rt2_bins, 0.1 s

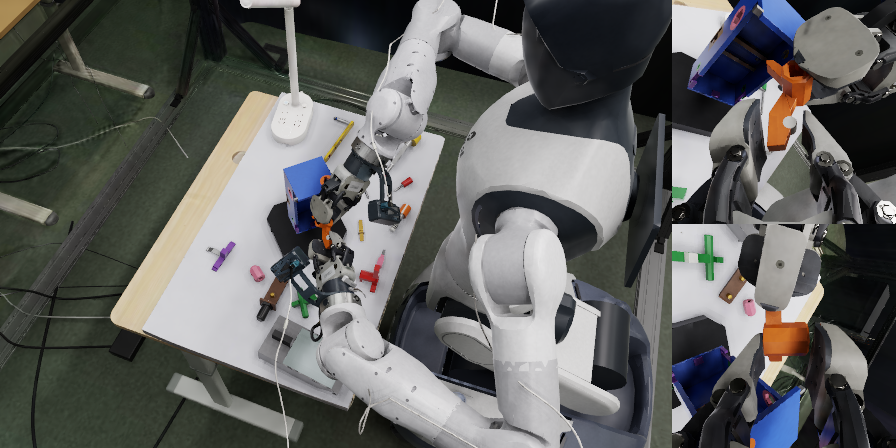R 354 159 280, 33 65 -69, 50 50 71, 31. L 335 189 261, 50 -86 -10, -55 -41 73, 27. Camera 110 743 1244, 19 -51 -84, -94 -35 0

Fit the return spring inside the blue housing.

0 128 128 128 128 128 128 255 128 128 128 128 128 128 255
